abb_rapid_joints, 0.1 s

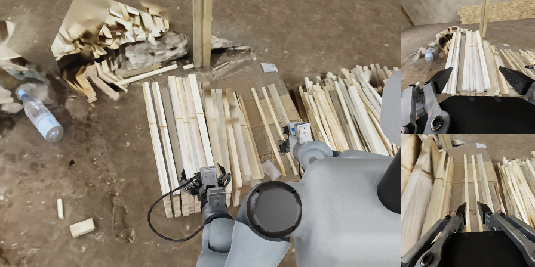R joints -27 72 -50 89 78 -17 60, 499 55 169, 65 14 -75, 22 -98 1, 26. L joints 128 -69 -42 -135 -25 4 -19, 299 346 347, 89 19 -41, 19 -98 -5, 101. Camera -343 343 1507, 55 0 -84, 0 -100 0
T_ROB_R: MoveAbsJ [-27.1,71.9,-49.9,88.6,77.6,-17.1,59.9], vmax, fine, tool0;
T_ROB_R: g_MoveTo 26.0;
T_ROB_L: MoveAbsJ [127.9,-69.2,-41.6,-135.0,-24.9,3.5,-18.7], vmax, fine, tool0;
T_ROB_L: g_MoveTo 100.7;

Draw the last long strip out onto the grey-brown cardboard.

T_ROB_R: MoveAbsJ [-28.0,67.2,-47.3,99.7,79.6,-20.4,65.3], vmax, fine, tool0;
T_ROB_R: g_MoveTo 26.9;
T_ROB_L: g_MoveTo 101.4;
